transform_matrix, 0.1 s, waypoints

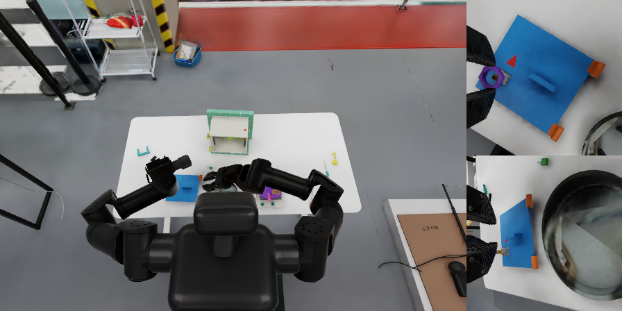R 373 120 105, 13 70 -70, -98 18 -1, 25. L 355 279 62, 0 1 -100, -87 -50 0, 30. Camera -122 -30 1256, 49 1 -87, 1 -100 -1
right matrix: -0.122 -0.984 0.131 0.373 -0.694 0.179 0.697 0.120 -0.710 -0.005 -0.705 0.105; gripper: 0.025
left matrix: 0.498 -0.867 -0.001 0.355 -0.867 -0.498 0.005 0.279 -0.005 -0.002 -1.000 0.062; gripper: 0.030

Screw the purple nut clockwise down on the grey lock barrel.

right matrix: -0.069 -0.995 0.073 0.379 -0.706 0.101 0.701 0.168 -0.705 -0.003 -0.709 0.096; gripper: 0.026
left matrix: 0.489 -0.873 0.001 0.356 -0.873 -0.489 0.005 0.279 -0.003 -0.004 -1.000 0.063; gripper: 0.000
